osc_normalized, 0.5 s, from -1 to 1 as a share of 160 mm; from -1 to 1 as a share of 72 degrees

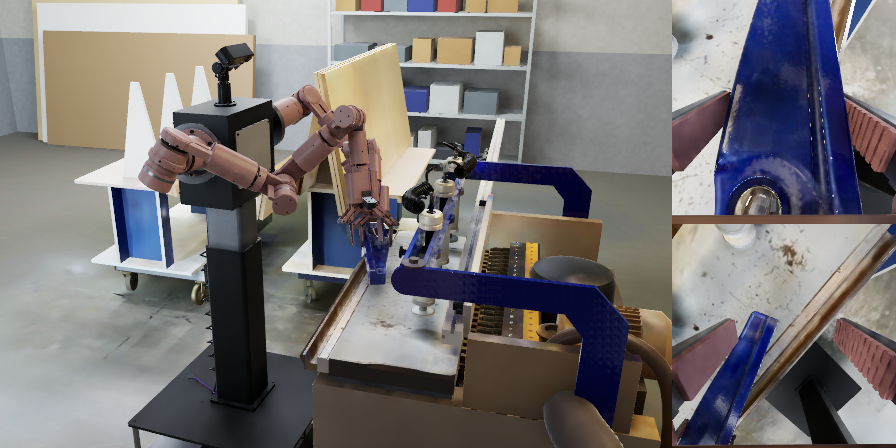R 464 -205 167, 18 -23 -96, -71 -70 3, 80. L 428 16 69, 23 -58 -78, -93 -37 0, 79. Camera 933 -1742 806, -32 88 -34, 94 34 0

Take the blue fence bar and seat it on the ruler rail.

[-0.017, 0.105, -0.131, 0.161, 0.101, -0.166, -0.99, 0.014, -0.705, -0.004, 0.005, -0.001, 0.121, 0.08]
